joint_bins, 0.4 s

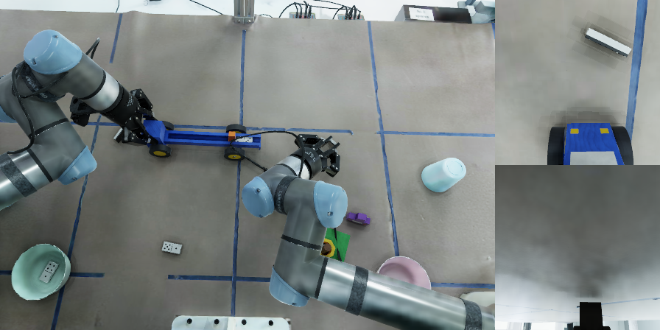R joints 21 -48 78 -113 52 -52, 542 -243 42, 61 -64 -47, 72 70 -1, 22. L joints -46 -122 -77 -129 -131 -157, 550 213 72, -2 -34 -94, 100 -1 -2, 47. Camera 195 -22 807, 35 0 -94, 2 -100 1

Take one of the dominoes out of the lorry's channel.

128 128 127 128 128 128 0 128 128 128 128 128 128 18
